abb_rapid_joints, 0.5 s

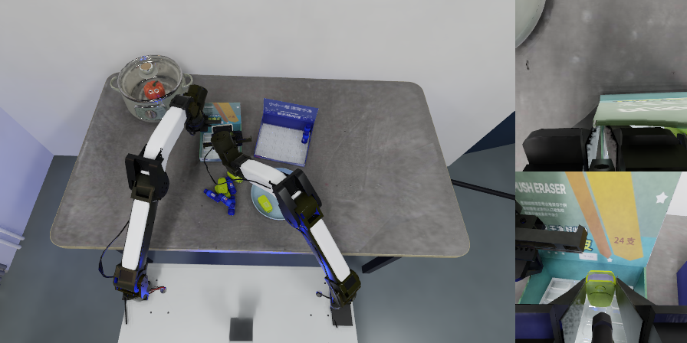R joints 43 139 104 8 29 14, 539 74 74, 88 16 -44, 18 -98 -1, 31. L joints -15 146 140 -63 -6 -16, 561 172 59, 34 0 -94, 3 -100 1, 2. Camera -106 -33 981, 47 -1 -88, 2 -100 2
T_ROB_R: MoveAbsJ [43.1,139.3,103.7,8.2,29.0,14.4], vmax, fine, tool0;
T_ROB_R: g_MoveTo 31.4;
T_ROB_L: MoveAbsJ [-14.8,145.7,140.3,-63.3,-5.9,-15.7], vmax, fine, tool0;
T_ROB_L: g_MoveTo 1.8;

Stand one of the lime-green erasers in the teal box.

T_ROB_R: MoveAbsJ [42.9,140.0,104.2,9.1,29.0,13.6], vmax, fine, tool0;
T_ROB_R: g_MoveTo 18.1;
T_ROB_L: g_MoveTo 0.2;
